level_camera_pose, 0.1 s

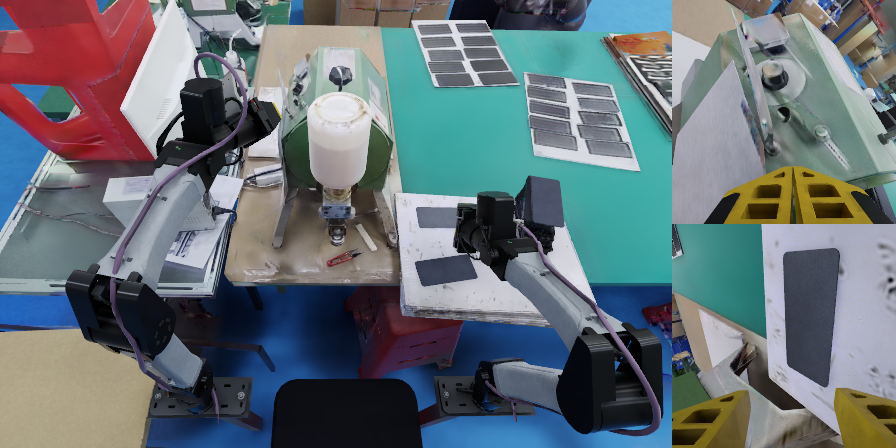R 321 716 482, 0 67 75, 0 75 -67, 45. L -115 490 592, 54 28 80, 69 -69 -23, 0. Camera 868, 2 84 55, 100 -2 0
R580679371500567575500575433045 L471623398554528580569431477000

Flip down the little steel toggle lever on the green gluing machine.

L474623402554528580569431477000
